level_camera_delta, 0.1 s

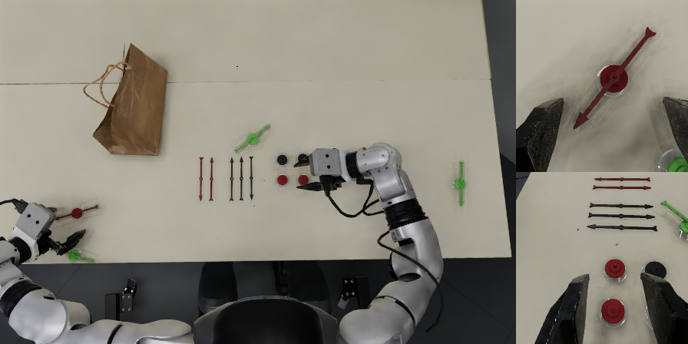R 85 803 136, -81 57 -9, -9 2 100, 37. L -400 837 44, 35 80 48, 83 -2 -56, 73. Camera 860, 0 98 18, 100 0 0

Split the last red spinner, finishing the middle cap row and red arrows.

R500500500500500500501 L500500500500500500497
